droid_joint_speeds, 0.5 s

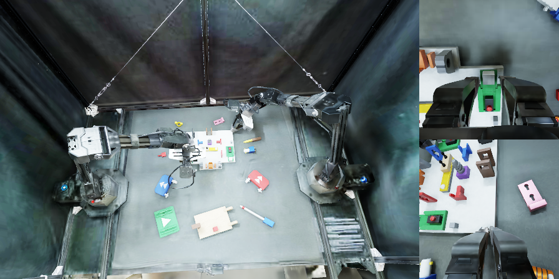R joints -55 24 19 56 51 -89, 266 -112 23, -25 61 -76, 96 4 -28, 0. L joints 18 18 17 0 57 107, 120 96 30, 0 1 -100, 3 100 1, 25. Camera -269 8 1036, 44 -1 -90, -5 -100 -2

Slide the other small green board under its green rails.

[-0.03, -0.09, -0.04, -0.16, 0.14, 0.20, 1.00, 0.09, -0.21, -0.11, 0.00, 0.31, -0.05, 0.61]
